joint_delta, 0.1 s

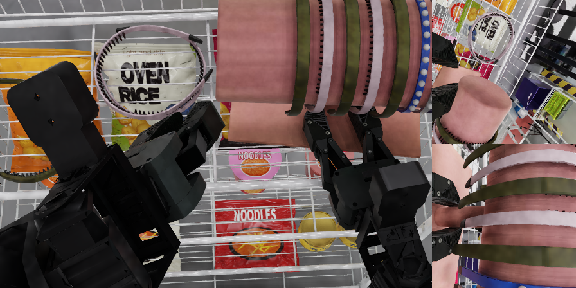R joints -6 -17 32 -72 -22 -12 -13, 589 -131 32, 97 19 -18, 19 -98 0, 26. L joints -22 34 -47 -120 95 9 66, 506 42 166, 73 -23 -64, 16 -86 49, 24. Camera 230 19 772, 37 -1 -93, -2 -100 0

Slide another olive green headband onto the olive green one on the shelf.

R500500500500500500500474 L455475463486473549543501
